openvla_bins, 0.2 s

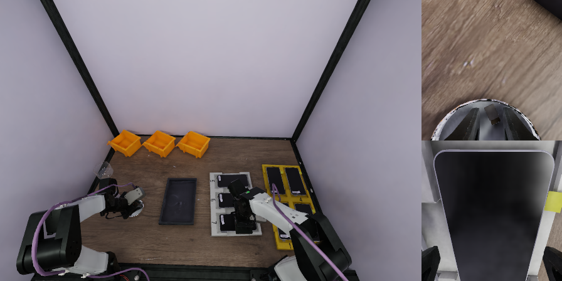R 128 354 799, -5 65 76, 3 76 -65, 87. L -342 309 861, 40 33 85, 64 57 -52, 19. Camera 859, 1 -69 -73

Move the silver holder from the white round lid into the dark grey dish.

128 128 128 128 128 128 255 128 128 128 128 128 129 55
